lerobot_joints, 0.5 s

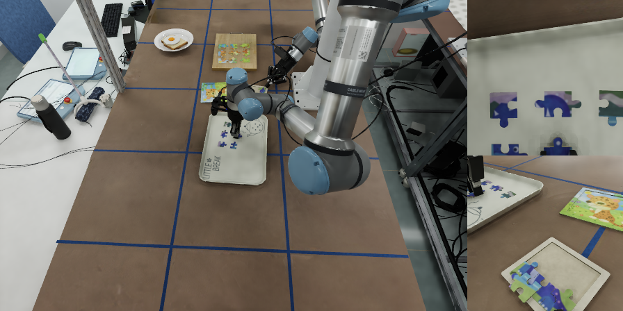R joints -5 -66 89 -36 46 46, 247 -23 18, 64 42 -64, 55 -84 0, 0. L joints -32 -105 -100 -106 -112 -56, 396 301 21, 1 0 -100, -19 -98 0, 27. Camera 375 1115 984, 3 -59 -81, -100 -3 -1
{"right_j1.pos": -5.0, "right_j2.pos": -65.6, "right_j3.pos": 88.9, "right_j4.pos": -36.2, "right_j5.pos": 45.7, "right_j6.pos": 45.7, "right_grip.pos": 0, "left_j1.pos": -32.4, "left_j2.pos": -105.0, "left_j3.pos": -100.2, "left_j4.pos": -105.9, "left_j5.pos": -111.7, "left_j6.pos": -56.3, "left_grip.pos": 30}

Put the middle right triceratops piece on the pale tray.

{"right_j1.pos": -5.0, "right_j2.pos": -65.6, "right_j3.pos": 88.9, "right_j4.pos": -36.2, "right_j5.pos": 45.7, "right_j6.pos": 45.7, "right_grip.pos": 0, "left_j1.pos": -32.5, "left_j2.pos": -104.8, "left_j3.pos": -101.2, "left_j4.pos": -105.0, "left_j5.pos": -111.7, "left_j6.pos": -57.1, "left_grip.pos": 43}
